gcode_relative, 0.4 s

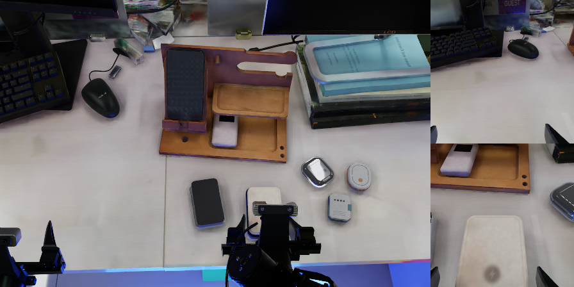R 263 -121 61, 86 -1 -50, -2 -100 0, 79. L 239 305 123, 97 1 -25, -1 -100 -5, 88. Camera -14 -13 854, 49 -2 -87, -3 -100 1

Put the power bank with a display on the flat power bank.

T1 G91 G1 X43.5 Y20.6 Z7.9 A0.1 B0.2 C-0.5 S80.6
